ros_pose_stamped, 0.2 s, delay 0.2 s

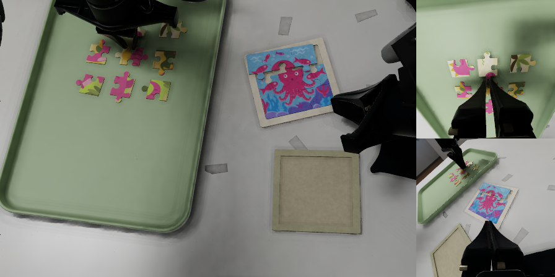R 311 -55 34, 34 74 -58, 69 -62 -38, 0. L 419 233 18, -3 1 -100, -15 -99 -1, 6. Camera 1 0 709, 36 15 -92, 6 -99 -14
right_pose: {position: {x: 0.3115, y: -0.0554, z: 0.0343}, orientation: {x: -0.842, y: -0.285, z: -0.317, w: 0.330}}
right_gripper: {position: 0.0000}
left_pose: {position: {x: 0.4190, y: 0.2335, z: 0.0177}, orientation: {x: -0.997, y: 0.075, z: 0.014, w: 0.004}}
left_gripper: {position: 0.0063}

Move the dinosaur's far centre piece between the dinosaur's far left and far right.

right_pose: {position: {x: 0.3157, y: -0.0554, z: 0.0306}, orientation: {x: -0.843, y: -0.286, z: -0.316, w: 0.330}}
left_pose: {position: {x: 0.4191, y: 0.2332, z: 0.0176}, orientation: {x: -0.997, y: 0.075, z: 0.014, w: 0.004}}
left_gripper: {position: 0.0213}
